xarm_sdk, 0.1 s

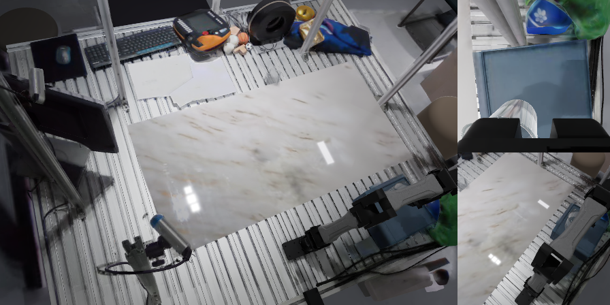R 0 -353 212, -1 -32 -95, -100 1 1, 5. Camera -87 587 1399, 36 -27 -89, -35 -93 14
arm.set_servo_cartesian([0.4, -352.5, 212.1, 179.5, -18.7, -90.3])
arm.set_gripper_position(55)

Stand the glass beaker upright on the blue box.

arm.set_servo_cartesian([-25.5, -370.8, 205.9, 179.9, -22.9, -94.2])
arm.set_gripper_position(0)
